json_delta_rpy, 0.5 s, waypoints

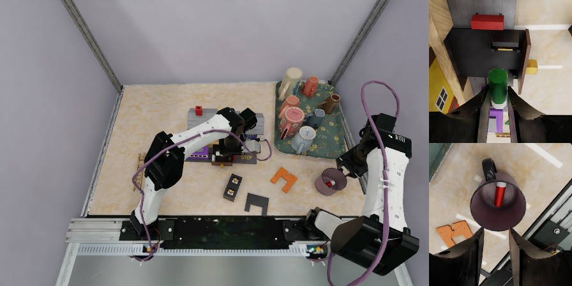R 176 -408 161, 17 -30 -94, -87 -50 0, 28. L 293 10 72, 5 -5 -100, -100 4 -5, 18. Camera -110 21 863, 50 3 -87, 0 -100 -3

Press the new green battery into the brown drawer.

{"right": {"position": {"x": -2.5, "y": 1.5, "z": -0.5}, "rotation": {"roll": 0.2, "pitch": 0.3, "yaw": 0.4}, "grip": 0.31}, "left": {"position": {"x": -2.2, "y": 5.0, "z": -5.1}, "rotation": {"roll": 0.5, "pitch": -0.1, "yaw": -0.2}, "grip": 0.00}}
